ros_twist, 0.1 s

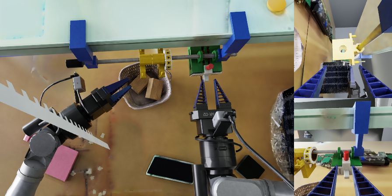R 445 -175 328, 100 5 6, 5 -100 -2, 34. L 456 63 284, 64 -77 0, 0 -1 100, 74. Camera 253 2 924, 24 0 -97, 0 -100 0

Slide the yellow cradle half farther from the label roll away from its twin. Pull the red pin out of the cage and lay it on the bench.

right_twist: {linear: {x: 0.006, y: -0.009, z: 0.016}, angular: {x: -0.07, y: -0.08, z: 0.00}}
right_gripper: {position: 0.034}
left_twist: {linear: {x: 0.000, y: 0.000, z: 0.000}, angular: {x: 0.00, y: 0.00, z: 0.00}}
left_gripper: {position: 0.074}
